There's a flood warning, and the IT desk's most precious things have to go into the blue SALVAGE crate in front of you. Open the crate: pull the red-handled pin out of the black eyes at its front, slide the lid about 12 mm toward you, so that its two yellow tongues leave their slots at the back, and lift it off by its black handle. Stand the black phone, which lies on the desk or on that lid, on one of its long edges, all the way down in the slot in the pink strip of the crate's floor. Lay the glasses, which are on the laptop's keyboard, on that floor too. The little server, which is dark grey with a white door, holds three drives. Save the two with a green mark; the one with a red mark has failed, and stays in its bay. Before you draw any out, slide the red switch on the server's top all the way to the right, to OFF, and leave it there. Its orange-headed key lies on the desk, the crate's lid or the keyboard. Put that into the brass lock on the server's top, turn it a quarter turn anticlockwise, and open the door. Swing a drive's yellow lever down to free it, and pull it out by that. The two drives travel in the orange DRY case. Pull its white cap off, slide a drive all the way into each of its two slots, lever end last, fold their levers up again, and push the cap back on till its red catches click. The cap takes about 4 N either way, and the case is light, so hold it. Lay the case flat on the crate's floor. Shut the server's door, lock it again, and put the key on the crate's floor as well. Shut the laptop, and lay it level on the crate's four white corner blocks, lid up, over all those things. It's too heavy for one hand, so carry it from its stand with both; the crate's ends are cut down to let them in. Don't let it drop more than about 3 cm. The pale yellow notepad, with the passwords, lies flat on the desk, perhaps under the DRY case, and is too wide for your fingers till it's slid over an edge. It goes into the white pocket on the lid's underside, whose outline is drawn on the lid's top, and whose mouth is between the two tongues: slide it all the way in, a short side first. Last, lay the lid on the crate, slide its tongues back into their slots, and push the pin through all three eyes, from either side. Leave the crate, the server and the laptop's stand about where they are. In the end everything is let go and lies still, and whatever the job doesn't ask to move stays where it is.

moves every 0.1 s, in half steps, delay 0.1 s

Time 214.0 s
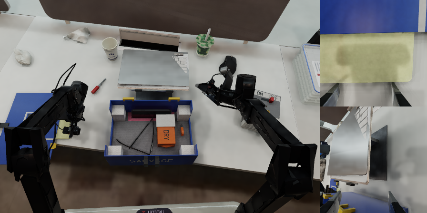C560 R548682371433545558556583501054 L417715342467595500500500600065

R493504560500490546500 L488500499499498526500
R494502552500490540500 L490498498499498522500
R494498542501492532500 L492496500501498518500
R493492522501492520500 L496496500502500510500
R493494516501494516500
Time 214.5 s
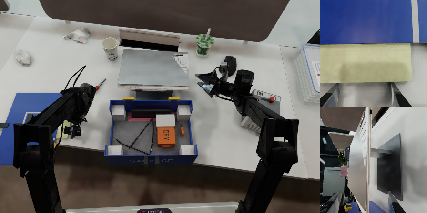C560 R547685384421525556530595499054 L414715343451587499499500600065

R495496518501494516500
R497502518501494516500
R497500514501494512500
R495496512502494510500
R496498510502494510500
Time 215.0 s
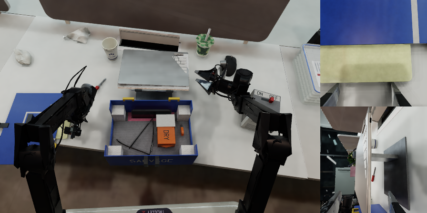C560 R547685389418518555520598499054 L414715342450587499499500600065

R496500510502494510500
R496502510502494510500
R498498504504494508500
R498496498504494504500
R498496496504496502500
